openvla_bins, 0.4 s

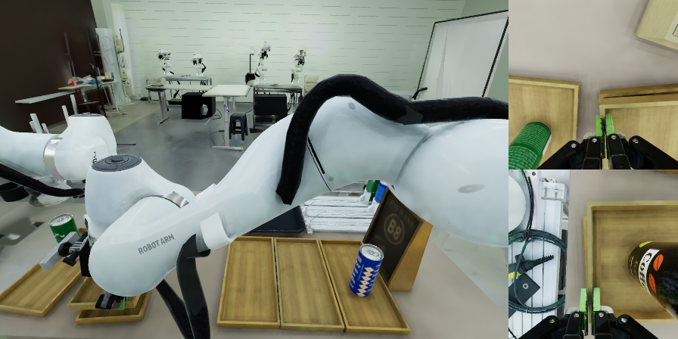R -292 287 510, -23 88 42, -4 -44 89, 6. L -415 179 725, -2 90 44, 100 0 5, 6. Camera 558, 2 -90 -44

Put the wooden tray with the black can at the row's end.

145 127 126 128 131 129 0 148 126 127 128 131 129 0
